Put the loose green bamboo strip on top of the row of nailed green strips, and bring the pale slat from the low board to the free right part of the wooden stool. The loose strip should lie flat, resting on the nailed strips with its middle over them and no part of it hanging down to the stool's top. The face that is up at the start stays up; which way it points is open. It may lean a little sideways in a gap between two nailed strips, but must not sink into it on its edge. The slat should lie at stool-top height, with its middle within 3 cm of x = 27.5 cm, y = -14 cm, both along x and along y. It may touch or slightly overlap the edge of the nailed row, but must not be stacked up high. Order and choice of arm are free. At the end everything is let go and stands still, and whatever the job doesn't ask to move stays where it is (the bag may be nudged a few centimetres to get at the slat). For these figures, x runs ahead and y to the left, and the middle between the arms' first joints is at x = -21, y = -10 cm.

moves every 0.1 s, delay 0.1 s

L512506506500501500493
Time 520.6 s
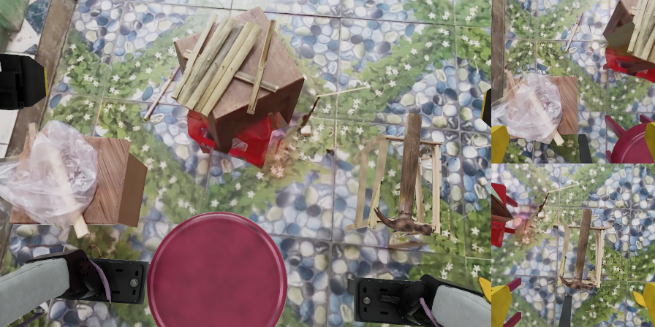C575 R589607297503590544600499495095 L414607308505589544600498493094

L524512513501501500493
L527514514501501500495
L528515518502500500491
L527514521503498500491
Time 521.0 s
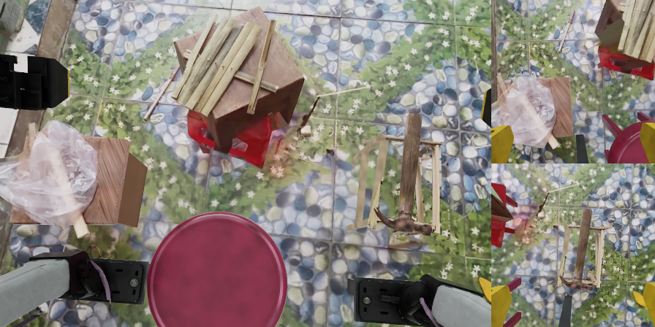C575 R589607297503590544600499495095 L422611310507590543599498488086

L532517524503498500495
L522513519503497499500
L522513520503497499492
L524513521504497499492
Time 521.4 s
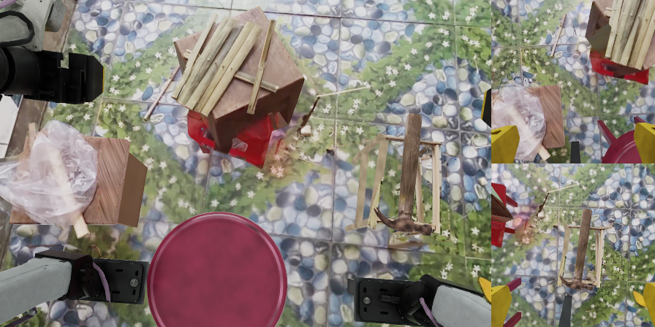C575 R589607297503590544600499495095 L431616315508590544599499486078

L532517524503498500500
L525514518
L523514519503498500492
L524514520504498500492
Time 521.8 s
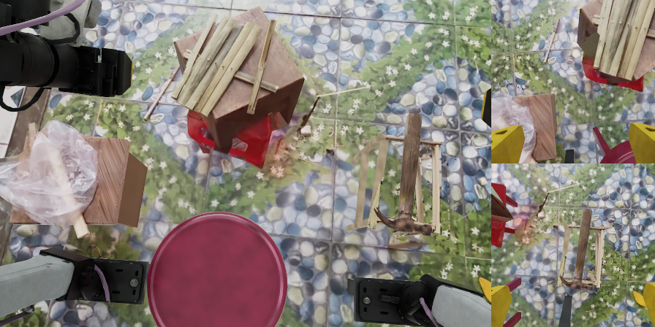C575 R589607297503590544600499495095 L440621320508589545599499484071

L531518523504498500495
L526515518
L524516519502498499492
L525515519503498499492
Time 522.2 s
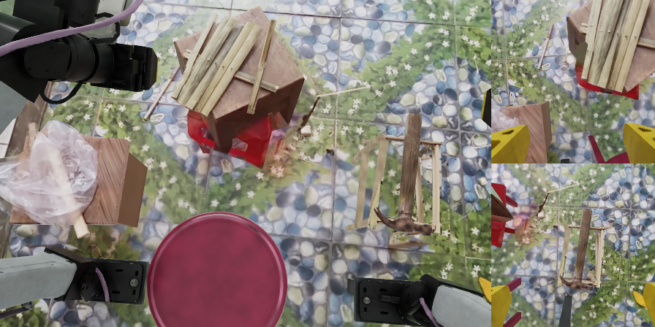C575 R589607297503590544600499495095 L448625324508589546599499483065

L532519522503499500495
L526515517
L525515518503499500492
L526513520504499499492
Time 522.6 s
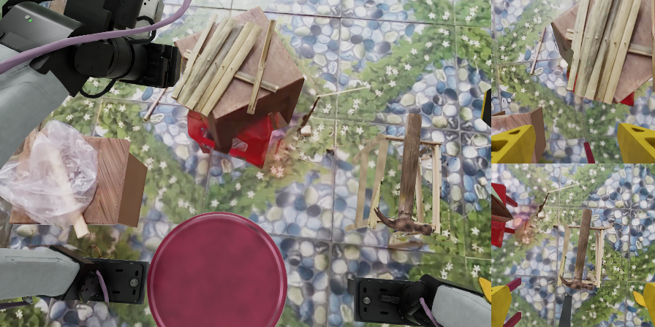C575 R589607297503590544600499495095 L458632329509589546598500482055

L532516523504499499495
L527512518504500499500
L527510520505499499492
L529507523506499498492
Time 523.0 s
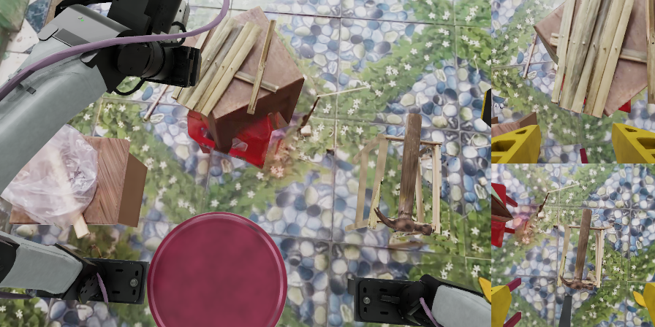C575 R589607297503590544600499495095 L466639333509589545598500480047

L535512526506500498495
L528509520504500499500
L527511519504500499500
L528509521505499499500
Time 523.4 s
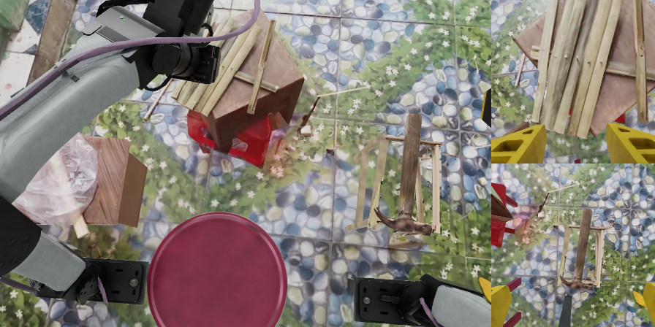C575 R589607297503590544600499495095 L474645337509588546598501479041

L535513525506500498500
L527511519504500498500
L527514518504500499500
L528513520504499499500
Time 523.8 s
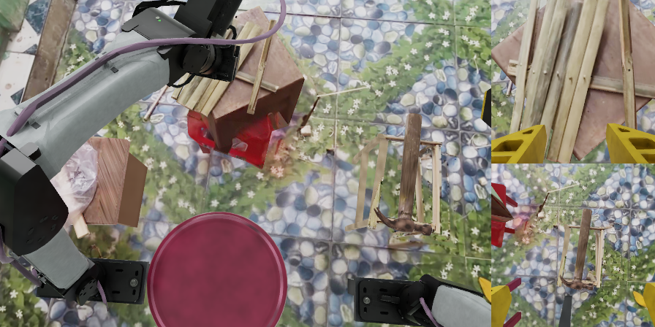C575 R589607297503590544600499495095 L482651342510587548597501477041

L535516524505500498500
L528514518504500499500
L525517516503499499500
L524515517503498499500
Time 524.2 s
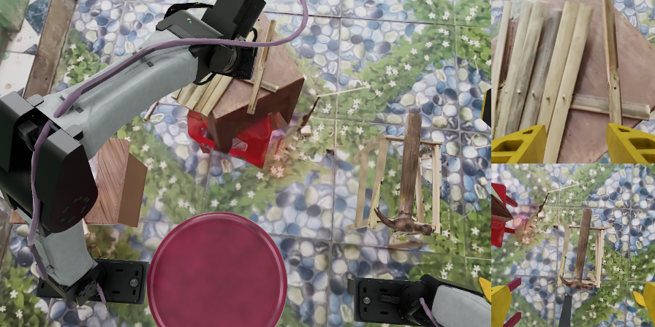C575 R589607297503590544600499495095 L490656346511587549597501476041

L526515519504498498500
L524516516503499499500
L519515512
L516511511503499499500
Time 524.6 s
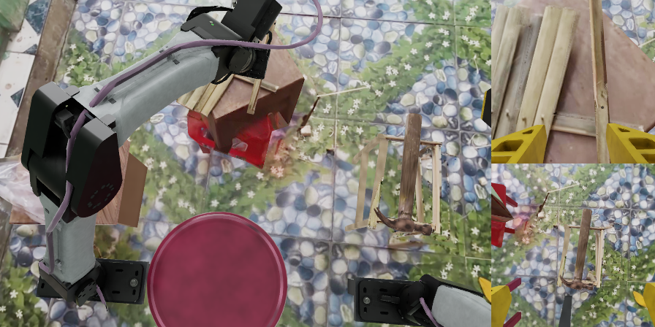C575 R589607297503590544600499495095 L496662350512586549597501476041

L514508510503498499500
L512507509503498499500
L512506509
L510507508
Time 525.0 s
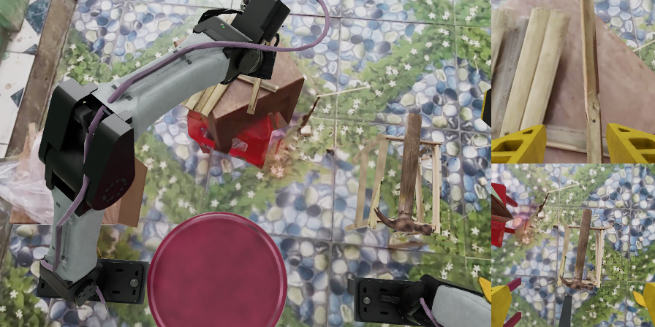C575 R589607297503590544600499495095 L500666352512586550597501476041

L510507507
L510507507
L509505506
L507503505
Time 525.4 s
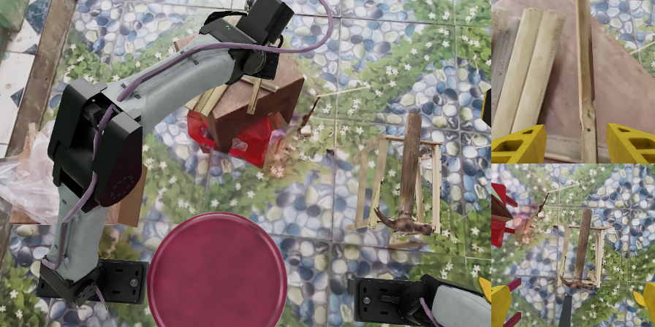C575 R589607297503590544600499495095 L502668353512586550597501476041

L505501505
L505500505
L505500504
L505501504
L504502504
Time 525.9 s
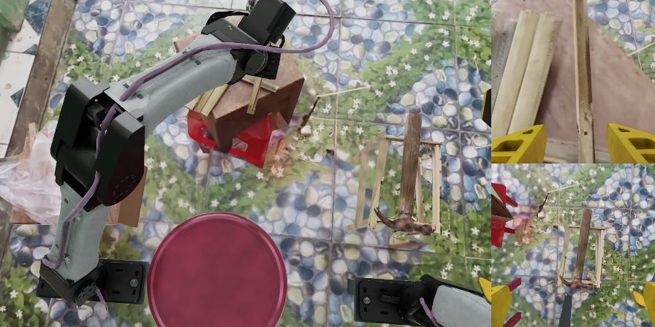C575 R589607297503590544600499495095 L502668353512585551597501476041

L504502504
L504502504
L504502504
L504502504
L504502504
L504502504
L504502503
L503501501
hold
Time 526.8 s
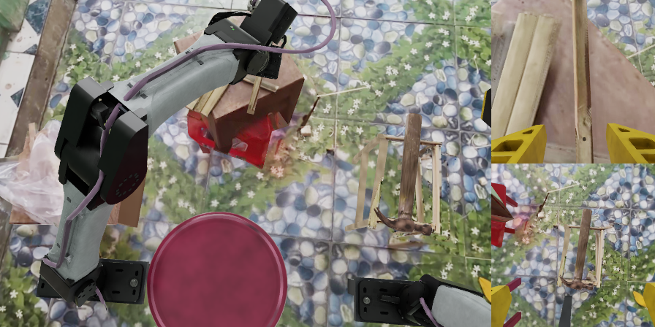C575 R589607297503590544600499495095 L503669354511585551597501477041

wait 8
L501502501
L502504503
L502506503
L501508503500500500495
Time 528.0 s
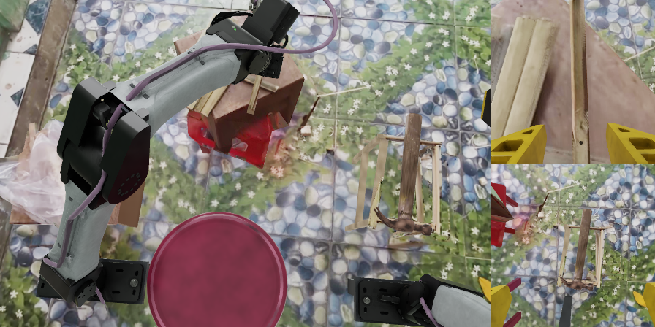C575 R589607297503590544600499495095 L504669355512585552597501477041

L501509503501500500495
L501508503
L500509502
L500512501
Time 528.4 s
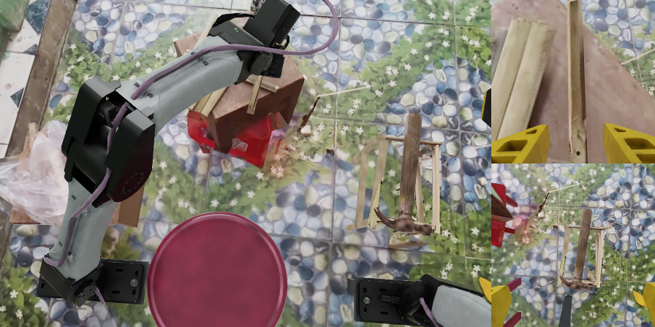C575 R589607297503590544600499495095 L505671356512584553597500477037

L499513500
L498515499
L498515498
L497514498
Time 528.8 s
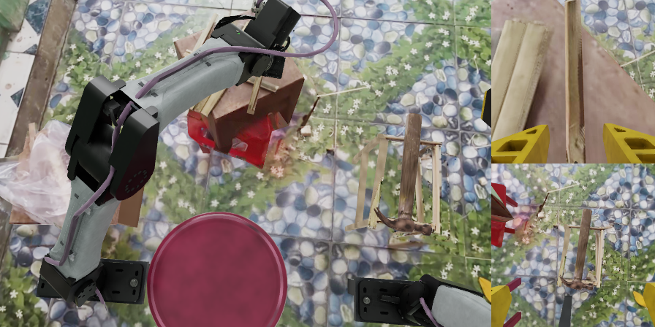C575 R589607297503590544600499495095 L506672357513583554597500477037

L497515498
L496518497
L495517496498501502500
L495518495498501502500
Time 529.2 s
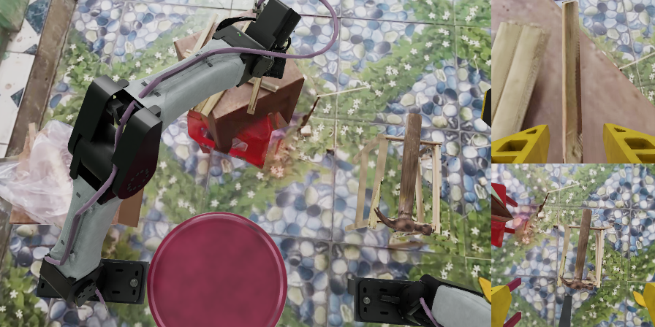C575 R589607297503590544600499495095 L506673358513583555597499477037

L495518495498501502500
L495518495498500502500
L495519495498500502500
L495520495497501503500
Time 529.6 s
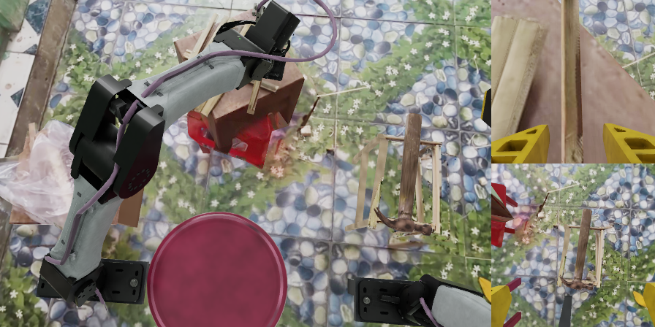C575 R589607297503590544600499495095 L506676358513583555597499477037

L495520495497501503500
L495519495498501502500
L495518495
L494520494497501502500
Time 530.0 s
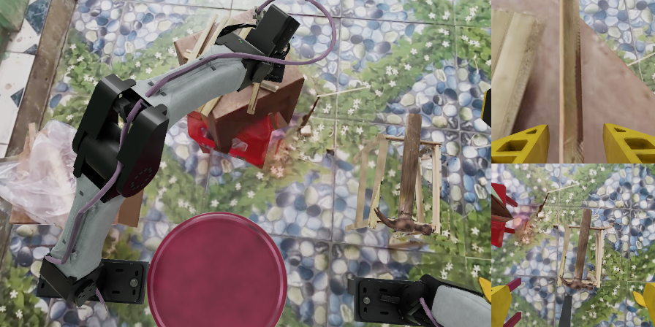C575 R589607297503590544600499495095 L506678358513582555597499478037

L493523492496501503500
L493525491495501504500
L500500500500500500500
L500500500
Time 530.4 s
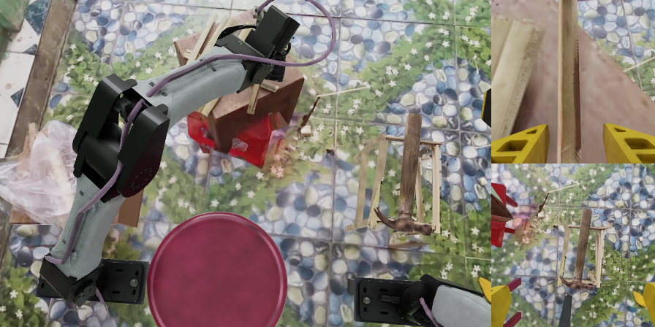C575 R589607297503590544600499495095 L507678359514581557598499478037

hold
hold
L499503498
L498504497
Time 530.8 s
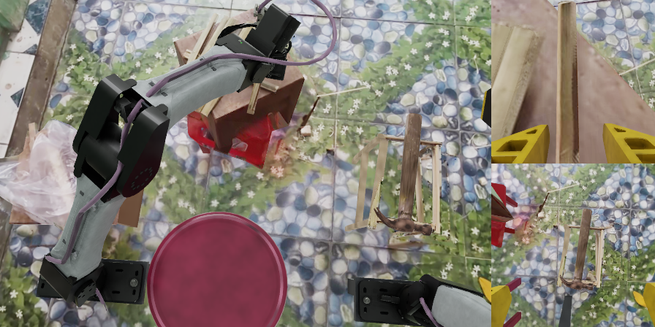C575 R589607297503590544600499495095 L507677360515580558598498478037

L498504497
L498503498
L498503498
L498503498499500501464
L498503498499500501464
L498503498499500501485
L498503498499500501487
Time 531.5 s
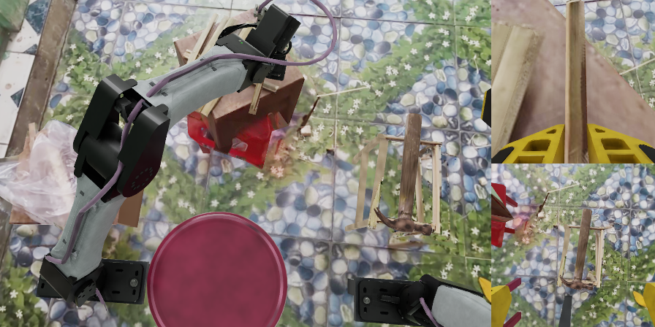C575 R589607297503590544600499495095 L507677359514580558598498478014

L498503498499500501487
L498503498499500501487
L499486499
L501468501
L495453501
L489442500
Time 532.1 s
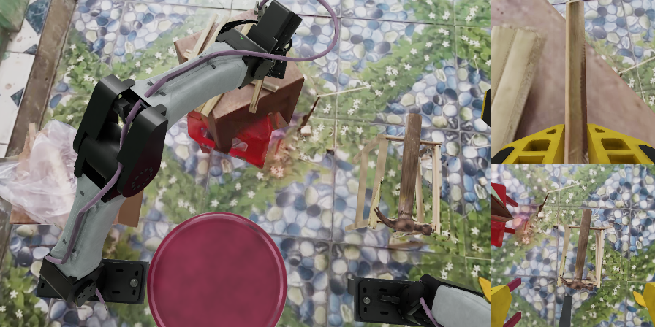C575 R589607297503590544600499495095 L508674360514581557598499478014

L472453496499497501490
L460455495500496501490
L453456498502494499490
L446472500502493500490
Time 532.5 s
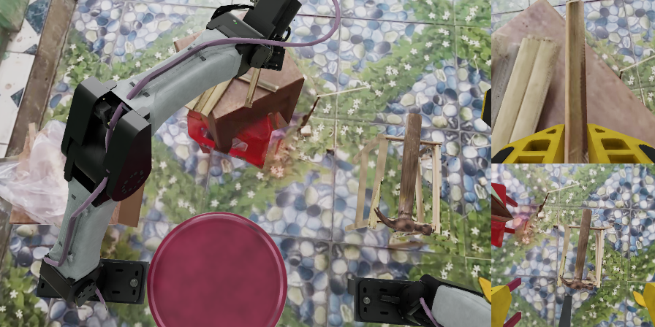C575 R589607297503590544600499495095 L503665358511583555598501479014

L447488502502493500490
L452499502502494500490
L468497503503497499490
L478496505505498498490
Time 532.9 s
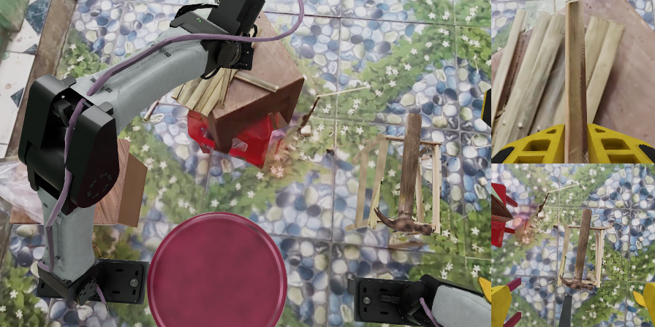C575 R589607297503590544600499495095 L488665357505584553599503487014

L486492507506499497490
L487493506507499496490
L486493507506499497490
L487490507506499497490
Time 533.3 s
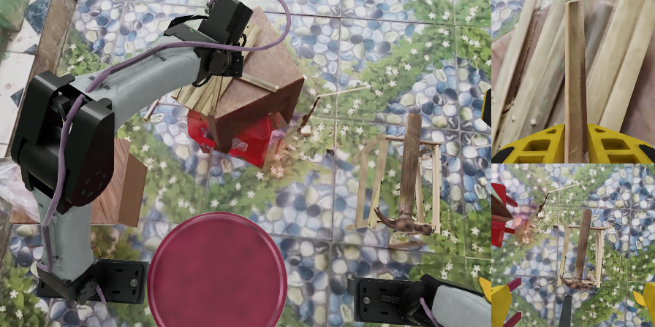C575 R589607297503590544600499495095 L482672356503585553599504489014

L490489507505500497490
L491491505504500497490
L492493504504500498490
L492495502503500498490
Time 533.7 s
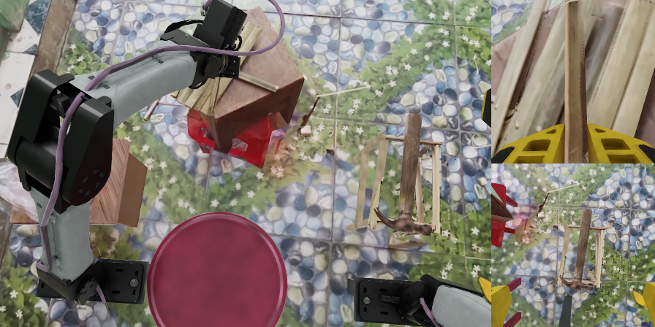C575 R589607297503590544600499495095 L481674357503583555599503490014

L492497501
L491499500
L491498499
L490498498
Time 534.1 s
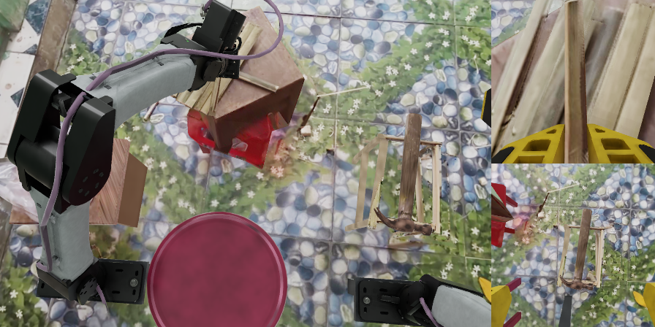C575 R589607297503590544600499495095 L481675358504582557599502490014

L490497498
L490497498
L491497497
L491497497
L490497497
L490497497
L490497497
L490497497
L490497497
L490497497
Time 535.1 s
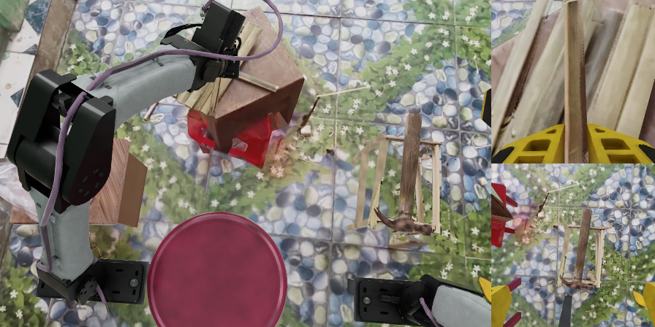C575 R589607297503590544600499495095 L481675358505581558599502490014

L491497497
L495497498
L499497498
L502498498
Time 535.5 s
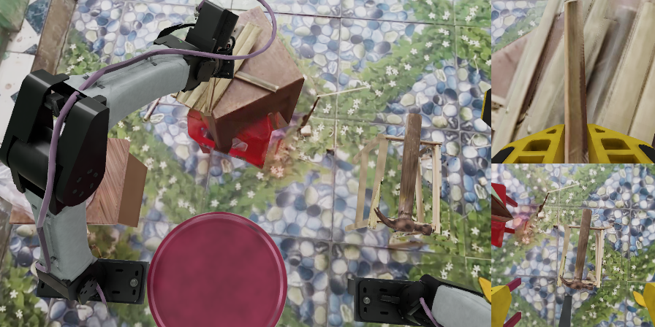C575 R589607297503590544600499495095 L478675358504582557600502490014

L502498498
L502498498
L502498498
L502498498
L502498498
L502498498
L502498499
L502498500
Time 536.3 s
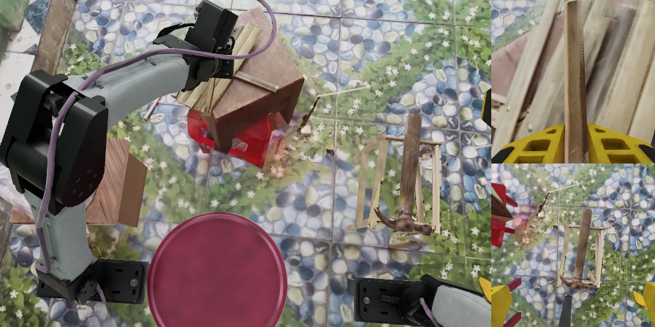C575 R589607297503590544600499495095 L478674358504582557599502490014

L502499500
L502499501
L502499501500500500521
L502498501500500500521
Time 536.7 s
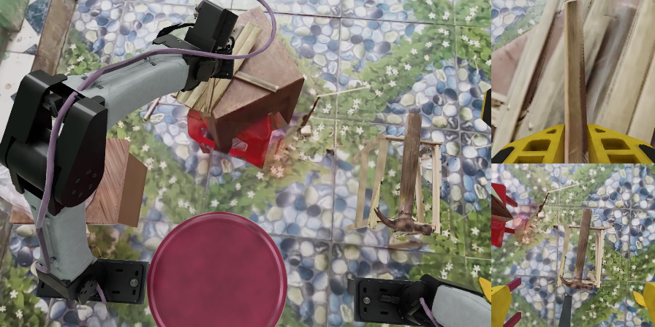C575 R589607297503590544600499495095 L478674358504582557599502490014

L502498501501500500517
L504497503
L504498503
L504497503
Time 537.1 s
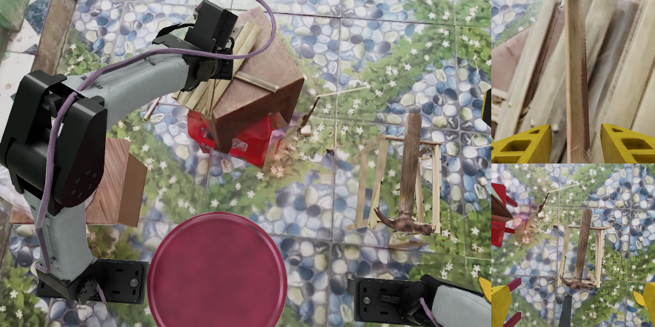C575 R589607297503590544600499495095 L478675357504583556599502490034

L504480503
L504463503
L496446496501500499500
L491432492503499497500
L482440483502497497500
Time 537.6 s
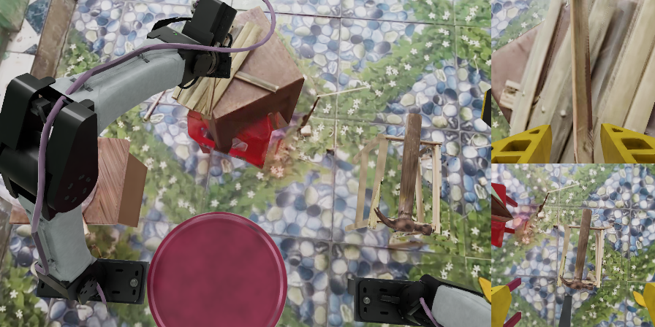C575 R589607297503590544600499495095 L476668354503585553599503490034

L475456478499495497500
L470478473496493499500
L478497480494494500500
L479501479494494500506
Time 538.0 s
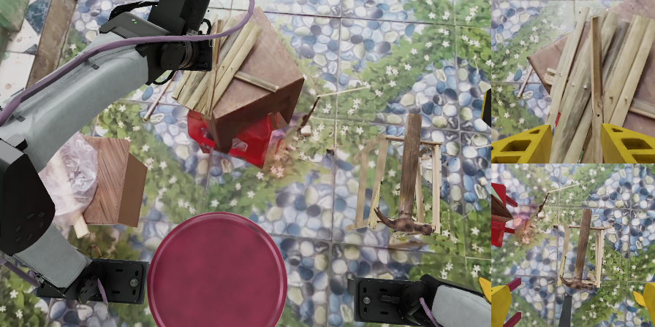C575 R589607297503590544600499495095 L469652347503584554600501493034

L478498478495494498506
L472494472495493498500
L479490482498493497500
L480491483499493497500
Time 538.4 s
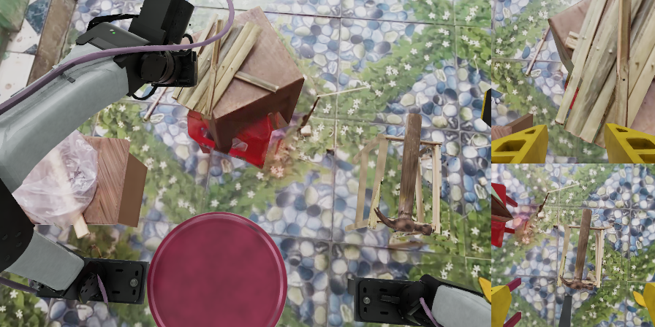C575 R589607297503590544600499495095 L462653339500588547600501497039

L479497480498493498500
L472501472495493498500
L479498482497494498500
L480498482498494498505
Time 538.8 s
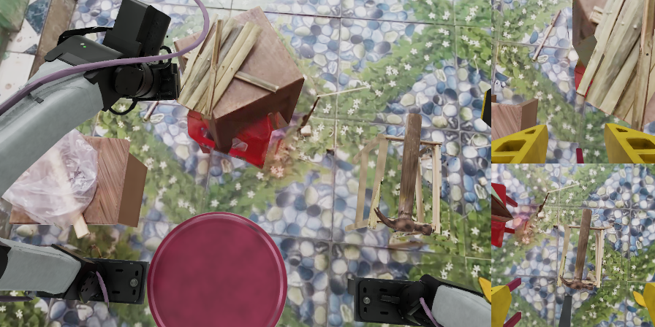C575 R589607297503590544600499495095 L454652330499590543600500503039

L479500480498494498505
L473504473496493498500
L480501482497494498500
L481501483497494498500
